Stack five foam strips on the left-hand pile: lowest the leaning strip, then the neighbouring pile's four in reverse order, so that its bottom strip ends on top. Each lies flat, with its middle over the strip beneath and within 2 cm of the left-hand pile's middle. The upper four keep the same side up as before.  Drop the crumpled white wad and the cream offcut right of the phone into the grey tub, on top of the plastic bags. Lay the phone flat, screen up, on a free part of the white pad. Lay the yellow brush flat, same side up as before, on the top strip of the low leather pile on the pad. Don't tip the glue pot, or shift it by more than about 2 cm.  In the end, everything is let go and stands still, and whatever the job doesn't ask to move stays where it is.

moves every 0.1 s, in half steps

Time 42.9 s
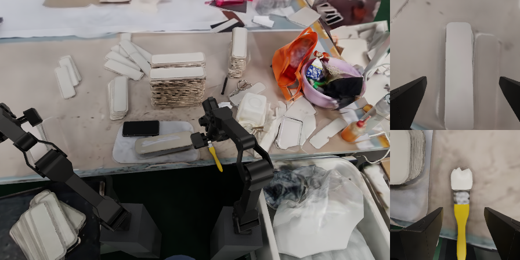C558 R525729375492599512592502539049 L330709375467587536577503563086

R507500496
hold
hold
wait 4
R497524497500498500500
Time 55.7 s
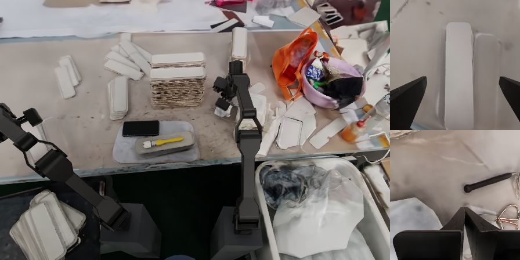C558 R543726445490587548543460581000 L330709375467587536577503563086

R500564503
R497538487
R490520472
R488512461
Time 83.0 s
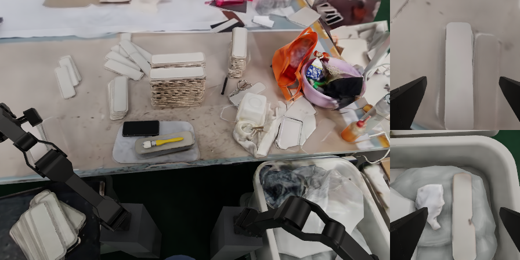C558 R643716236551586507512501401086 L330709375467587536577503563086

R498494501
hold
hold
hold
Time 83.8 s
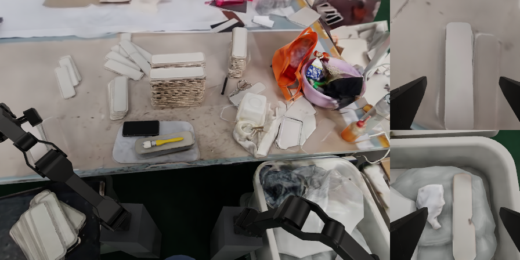C558 R643716236551586507512501401086 L330709375467587536577503563086

hold
hold
hold
hold
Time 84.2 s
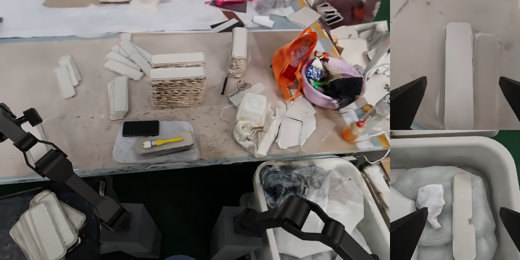C558 R643716236551586507512501401086 L330709375467587536577503563086

done
